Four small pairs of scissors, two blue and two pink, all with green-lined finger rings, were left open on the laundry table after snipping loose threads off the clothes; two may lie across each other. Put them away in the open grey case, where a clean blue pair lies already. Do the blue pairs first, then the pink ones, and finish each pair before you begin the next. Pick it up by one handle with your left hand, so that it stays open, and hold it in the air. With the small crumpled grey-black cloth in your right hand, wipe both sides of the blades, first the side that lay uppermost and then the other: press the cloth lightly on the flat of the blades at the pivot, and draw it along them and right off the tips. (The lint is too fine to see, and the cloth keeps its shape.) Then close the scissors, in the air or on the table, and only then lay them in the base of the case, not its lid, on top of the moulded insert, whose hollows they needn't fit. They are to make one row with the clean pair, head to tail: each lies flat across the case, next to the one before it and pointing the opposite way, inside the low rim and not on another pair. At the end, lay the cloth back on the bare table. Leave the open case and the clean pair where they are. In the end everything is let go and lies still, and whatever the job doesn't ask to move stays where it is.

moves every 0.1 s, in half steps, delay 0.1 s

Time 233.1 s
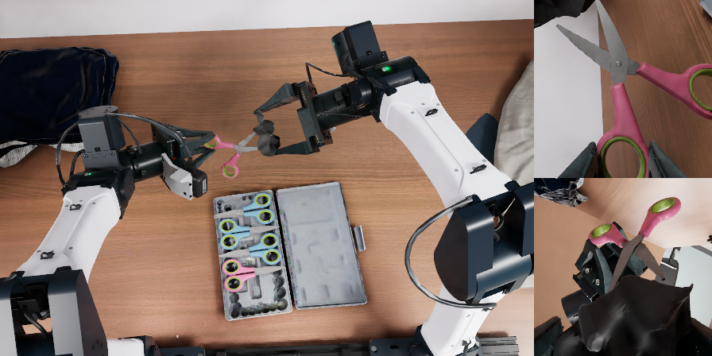C569 R501664334411544487529533410068 L477679337583535543492585448029

R516486502510494500490 L494506508501496506490
R514508514512498494490 L495506506501496506490
R509520515510498490490 L495506506501496506490
R503524510507498491490 L495506506502496504490
R496518505506498492490 L493504505
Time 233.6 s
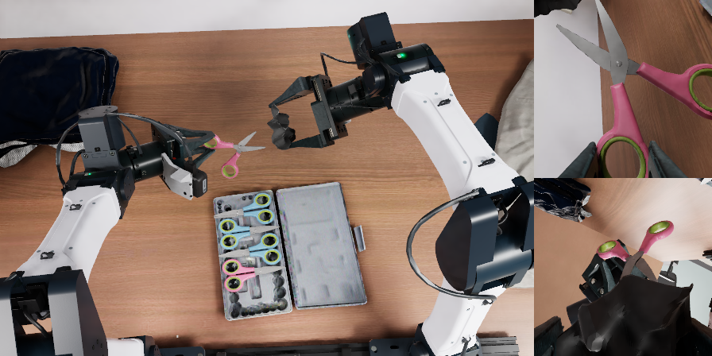C569 R506666337414550490530535411068 L477679337583536544492585447029

R493516502505498494490 L498502503
R493512499504498498490
R490510497503498500490
R489510494500498500490
R490514490497498500490
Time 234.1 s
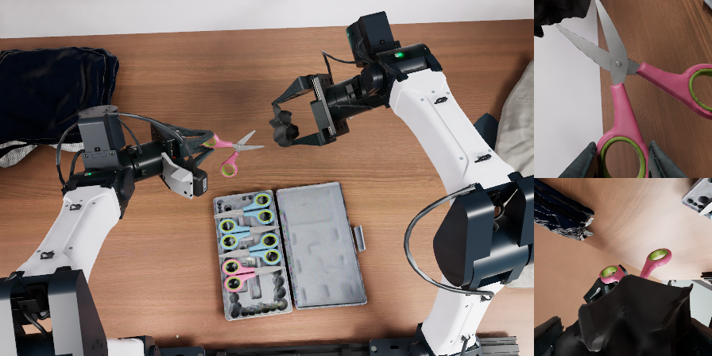C569 R507670341417556495531538413068 L477679338582536545491585448029

R490518487496498499490
R490518487493498499490
R489516481529472502490
R488510480565446505490
R486506479596424507490
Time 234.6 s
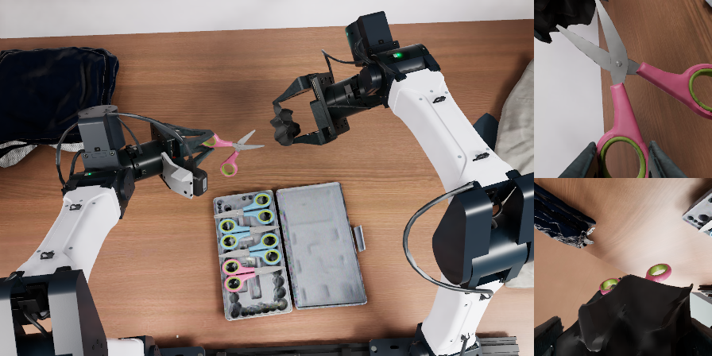C569 R508673343419559497538549421068 L477679338582536545491585448029

R485504478612412510490
R485504478619406510490
R485504478624404511490
R485502478625402509490
R486502476625402509490
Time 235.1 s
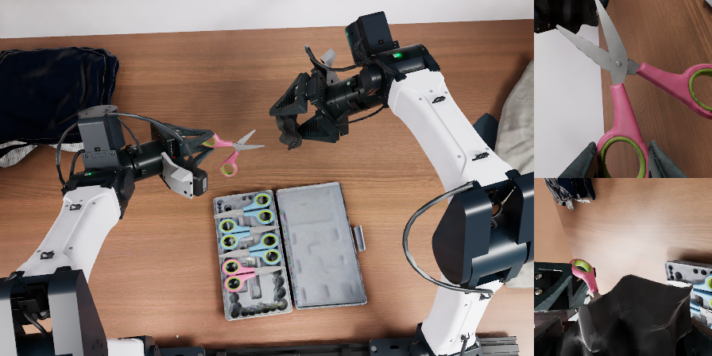C569 R508673343419559497559580490068 L477679338582536545491585448029

R486502476627402511490
R484500475627402511490
R484500475625402512490
R484500475625402512490
R484500475627402511490
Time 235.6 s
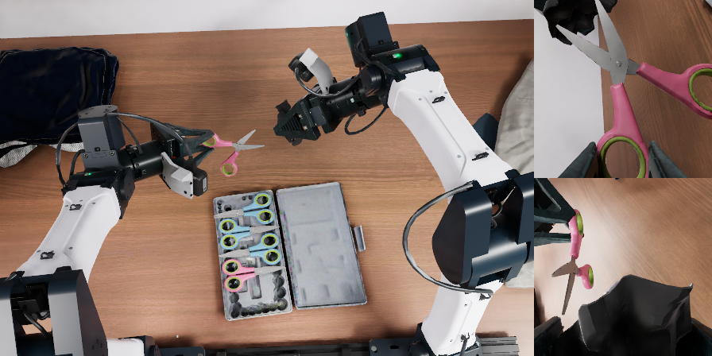C569 R508673343420560498537552577068 L477679338582536545491585448029

R484498475627402511490
R485498473624402511490
R484496475624400511490
R484496475588426511490
R483496476553452511490
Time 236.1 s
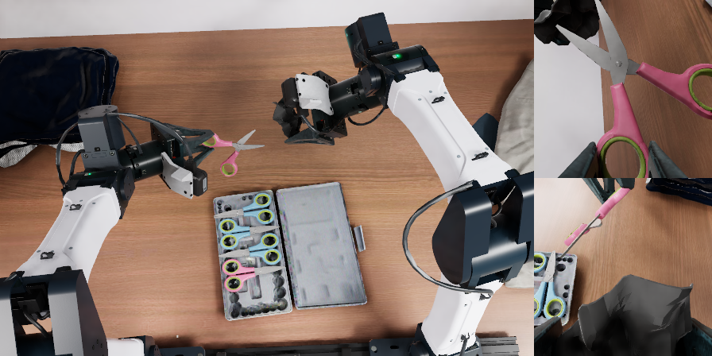C569 R508674343420560498482480596068 L477679338582536545491585448029

R483494476524474509490
R483494476508484509490
R483494476501488508490
R483494476498490509490
R485494478495494509490
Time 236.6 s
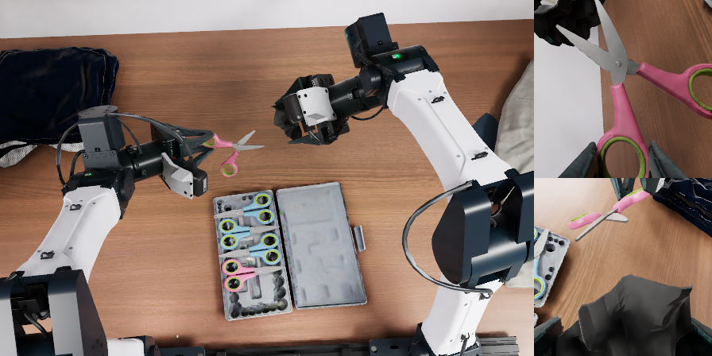C569 R508674343420560497469463588068 L477679338582536545491585448029

R488494480495496506490
R490490487496498505490
R492486491
R493488492
R495490493
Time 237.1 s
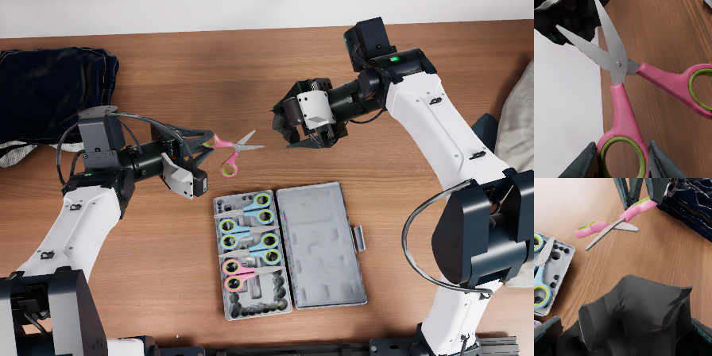C569 R507674341418557494469464588068 L477680338582536545491585448029

R498492496
R500492497
R501494498
R501494498
hold
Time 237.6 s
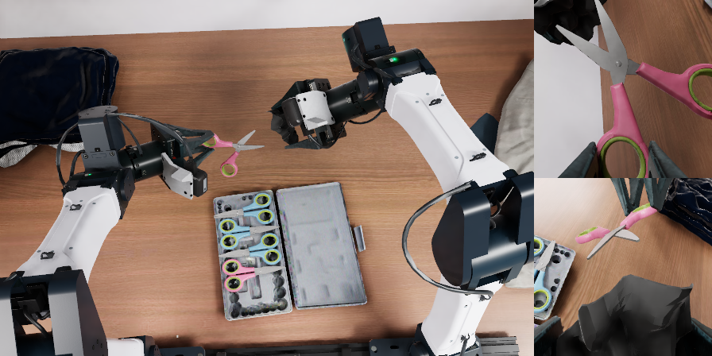C569 R506673341418557495469464588068 L477680338582536545491585448029

hold
hold
hold
R516506518506504492490
R531510535512510484490
R534516544517514478490
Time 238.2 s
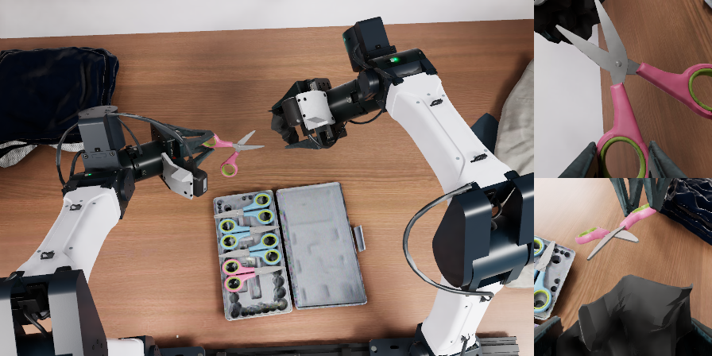C569 R507674341419559495469464588068 L477680338582536545491585448029

R528520548523518475490
R501530534521518476490
R479542511514518476490
R454554487504514482490
R448556479498510486490
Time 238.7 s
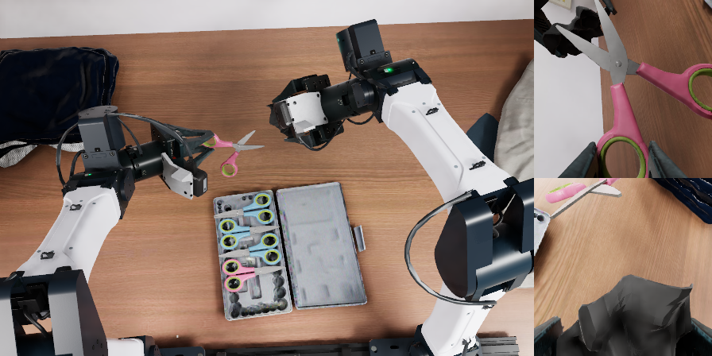C569 R505678345426566510471455584067 L477680338582536545491585448029

R470542486495510491490
R476530489496510492490
R477520490499510494490
R476516486501506496490
R480512490500506497490
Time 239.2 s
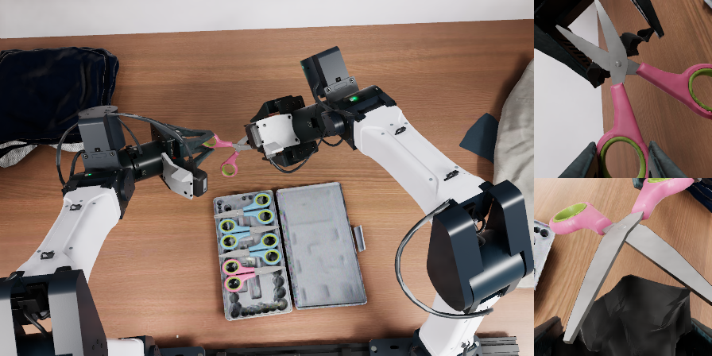C569 R496685340428569510471457586067 L477679338582536545491585448029

R485496483501506496490
R488482473501506496490
R492480481502504497490
R498486493
R495494496 L496506502
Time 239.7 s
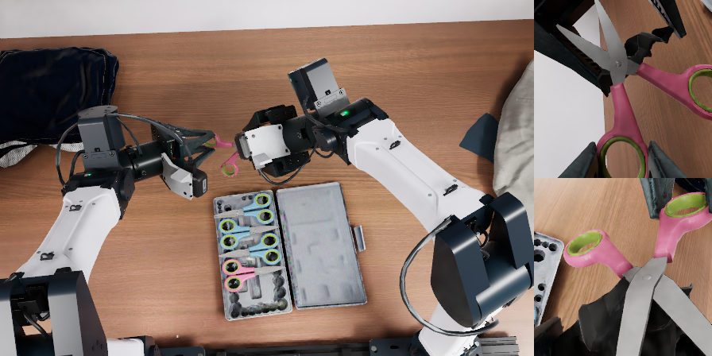C569 R493684336430571512472458586067 L477679337583535544491585449029

R497496495 L495508503
R495496496 L496508505
R497496495 L498506503
R495496496 L498506503
R495496496 L498506503
R495496496 L498506503
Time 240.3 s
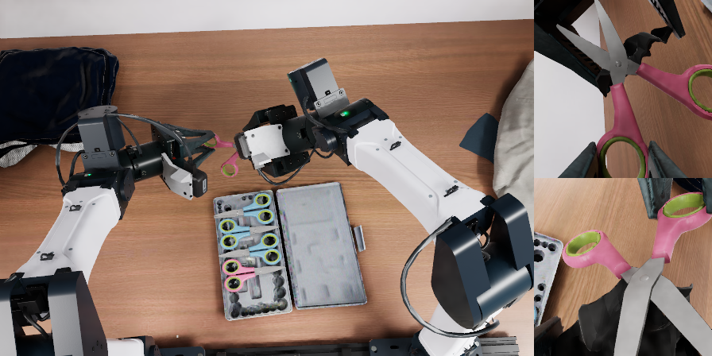C569 R493684336430571512472458586067 L477679337583535544491585448029

R495496496 L498506503
R495496496 L498506503
R495496496 L498504503
R497496498 L499504502
R497496498
R497496498
R497496498 L499504502
R497496498 L499504502
R497496498
R497496498
R497496498
R497496498
R497496498
R497496498
R497496498
R497496498
R503492500
R507488501
R512482501
R518476506
R523464510
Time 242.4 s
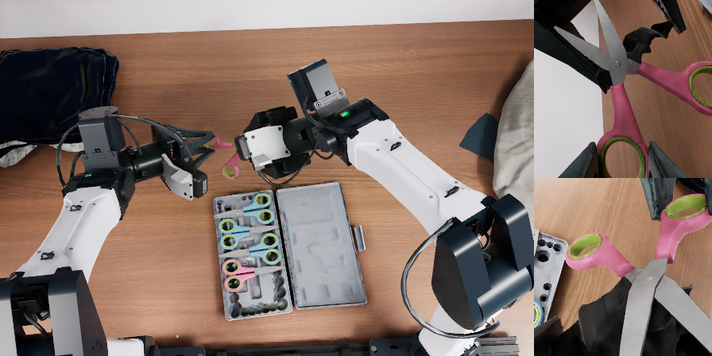C569 R494685335431572511472460587067 L477679337583535544491585448029

R524456514506500505490
R528448519511500506490
R530442524512500507490
R535434527512500507490
R535430530514498508490
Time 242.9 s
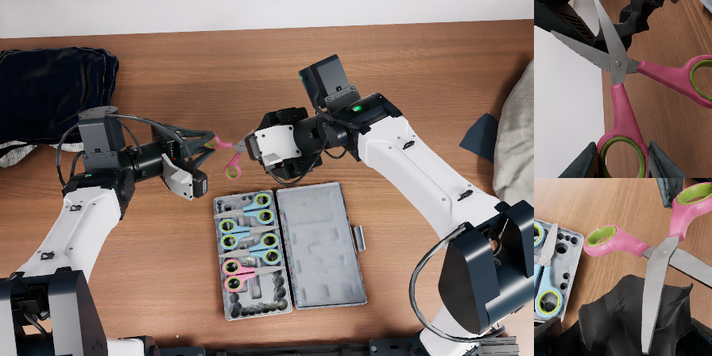C569 R500681333433574508472465589067 L477679337583535544491585449029

R536432531515498510490
R537428534517498511490
R538426535518500509490
R540426537518500509490
R548410536520502510490
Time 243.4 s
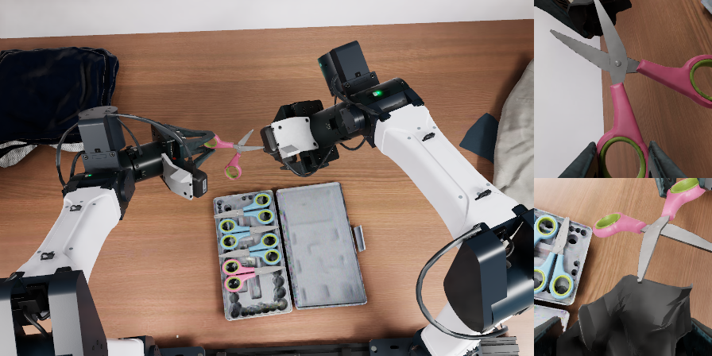C569 R505677333432573505470467589067 L477679338582536545492585448029

R560406534519502505490 L502494497
R561452538515508497490 L510482490502508494490
R547492544513508493490 L511480489503508492490
R536518538507510488490 L510480490503508492490
R536522538504510488490 L509480492503508492490
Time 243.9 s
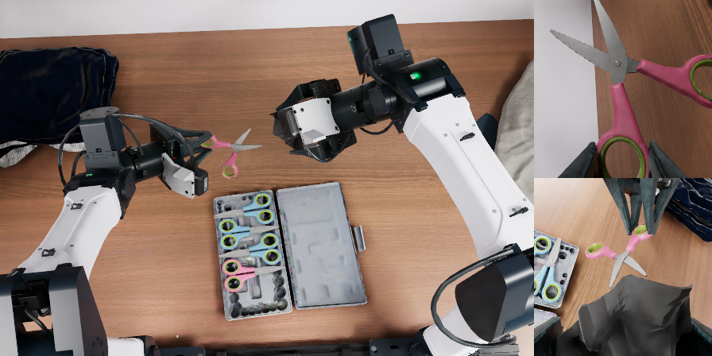C569 R508660332425566506470458586067 L476682339579539547490584446029

R535522540506512487490 L508482493502506494490
R536522541506512487490 L505484497
R530526536504512488490 L503488500
R522528527501508488490 L499488502
R512526520499506492490 L499490502
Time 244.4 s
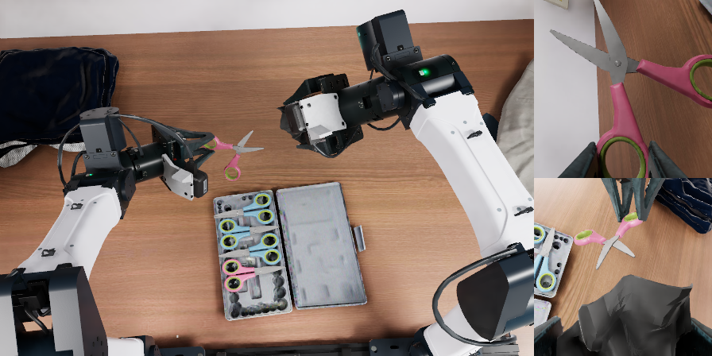C569 R511660335427567510472456585067 L477681337582537544491584446029

R506520512498504493490 L499490504
R503508505 L499494504
L500498503
L499500502
hold
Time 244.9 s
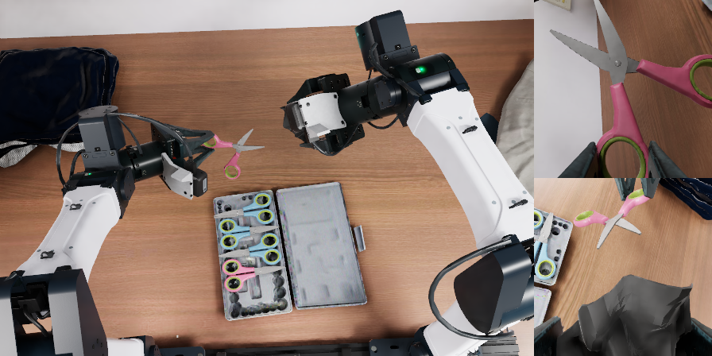C569 R512663337430570511472458586067 L477680338582536545491585447029

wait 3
R513508516502508491490 L497508490491486495490
R529518531503518480490 L496514479480474490490
R544528545504526470490 L492528468467464484490
R552538551500530464490 L491544463455460480490
R555542553500532462490 L490550464453456478490
